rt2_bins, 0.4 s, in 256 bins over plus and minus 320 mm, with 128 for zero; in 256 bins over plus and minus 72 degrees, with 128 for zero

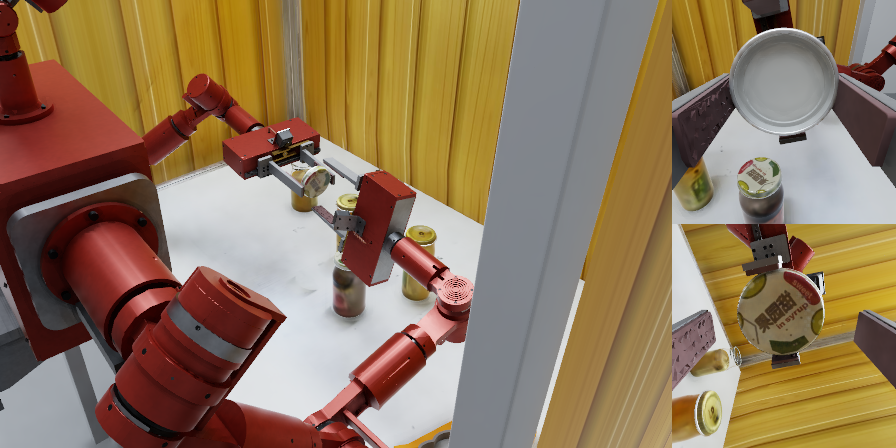R 414 -21 263, 0 100 8, 21 -8 97, 85. L 410 10 259, 0 -100 -9, -100 0 0, 57. Camera -122 -747 815, 50 65 -57, 79 -61 0

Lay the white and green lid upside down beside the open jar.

0 128 124 134 128 128 128 23 128 128 128 128 128 128 210
